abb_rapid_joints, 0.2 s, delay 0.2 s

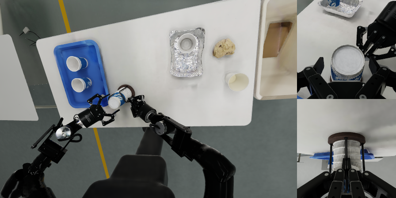R joints 39 1 -9 61 57 3 5, 275 104 71, 27 77 -57, -94 34 0, 6. L joints -15 46 -33 -100 -39 11 20, 292 153 155, 35 -70 -62, -89 -45 1, 85. Camera 502 -159 753, -30 22 -93, -6 -97 -22
T_ROB_R: MoveAbsJ [38.8,1.3,-9.0,60.7,56.7,2.6,4.7], vmax, fine, tool0;
T_ROB_R: g_MoveTo 5.6;
T_ROB_L: MoveAbsJ [-15.4,45.8,-33.1,-100.0,-38.9,10.5,20.3], vmax, fine, tool0;
T_ROB_L: g_MoveTo 85.3;

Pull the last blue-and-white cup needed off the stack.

T_ROB_R: MoveAbsJ [38.3,1.2,-8.1,60.7,55.8,2.2,4.4], vmax, fine, tool0;
T_ROB_R: g_MoveTo 0.0;
T_ROB_L: MoveAbsJ [-15.9,44.7,-32.7,-99.6,-38.3,10.9,20.1], vmax, fine, tool0;
T_ROB_L: g_MoveTo 86.2;
